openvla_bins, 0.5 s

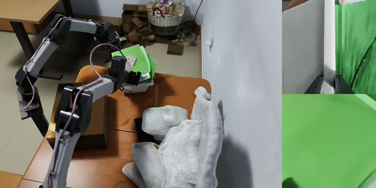R -51 -111 1108, 32 -28 91, 91 35 -22, 90. L -110 -230 1273, 76 63 -17, 22 -50 -84, 10. Camera 877, 0 -68 -74

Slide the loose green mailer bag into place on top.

127 125 122 122 126 130 255 128 128 128 126 126 128 0
